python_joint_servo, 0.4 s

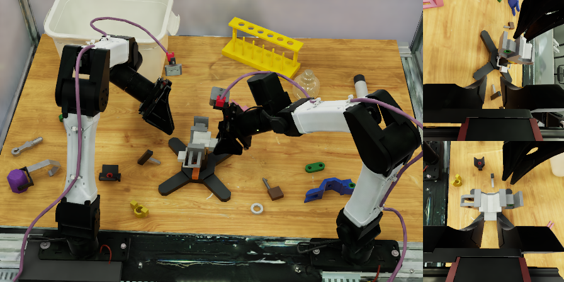R joints 40 88 46 2 -36 -27, 237 9 115, 10 86 -51, 99 -10 2, 28. L joints -9 122 90 -74 58 70, 312 131 93, -27 -82 -51, -83 -7 55, 32. Camera -668 0 1199, 64 2 -77, 3 -100 0
right.servo_j([0.699, 1.529, 0.811, 0.030, -0.635, -0.474])
right.gripper.move(0.028)
left.servo_j([-0.154, 2.128, 1.563, -1.292, 1.008, 1.215])
left.gripper.move(0.032)

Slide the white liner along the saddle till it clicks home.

right.servo_j([0.711, 1.567, 0.835, 0.058, -0.645, -0.446])
right.gripper.move(0.000)
left.gripper.move(0.033)
